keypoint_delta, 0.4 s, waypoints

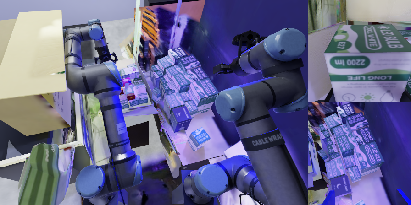R 314 508 481, 1 86 51, 100 -2 1, 88. L -296 883 853, 17 91 -38, 91 0 42, 88. Camera 1135, 2 84 55, 100 -3 0

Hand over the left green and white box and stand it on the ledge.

L499508500501500501503500499
